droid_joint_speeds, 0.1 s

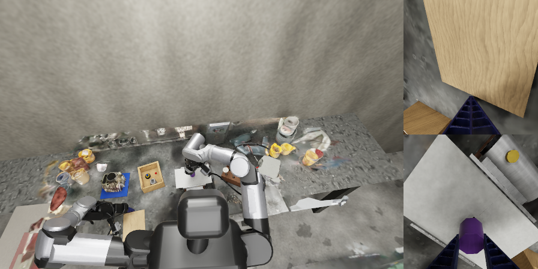R joints -118 -30 95 -68 63 -74 -82, 427 22 126, 0 0 -100, -79 62 0, 32. L joints -64 110 -105 -99 -15 -44 129, 259 380 12, 15 -55 -82, -10 82 -57, 0. Camera -106 -21 1155, 62 -2 -78, -5 -100 -1

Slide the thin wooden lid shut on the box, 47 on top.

[0.00, 0.00, 0.00, 0.00, 0.00, 0.00, 0.00, 1.00, 0.06, 0.14, -0.07, -0.21, 0.04, 0.10, 0.13, 1.00]
